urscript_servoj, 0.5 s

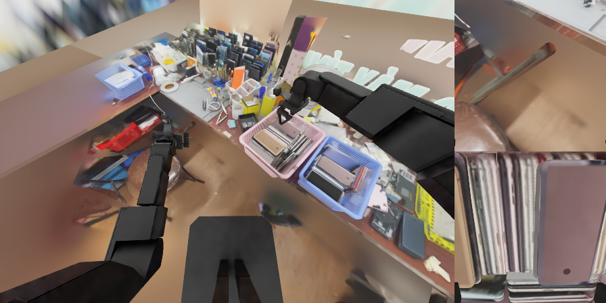R joints -58 31 64 -57 -60 20 82, 657 -252 185, 0 -1 -100, 67 -74 0, 84. L joints 5 -8 1 87 1 1 -35, 606 270 131, 84 9 -54, 3 -99 -11, 99. Torso joints 20. Base. Camera 218 24 639, 50 0 -87, -1 -100 0
servoj([-1.0141, 0.5330, 1.1176, -0.9921, -1.0431, 0.3433, 1.4297]) # right
rq_move(41) # right
servoj([0.0960, -0.1338, 0.0118, 1.5200, 0.0186, 0.0096, -0.6184]) # left
rq_move(2) # left
set_torso([0.020])
set_base([0.000, 0.000, 0.0000])

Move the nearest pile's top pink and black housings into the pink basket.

servoj([-1.0199, 0.5452, 1.1161, -1.0012, -1.0452, 0.3416, 1.4297]) # right
rq_move(38) # right
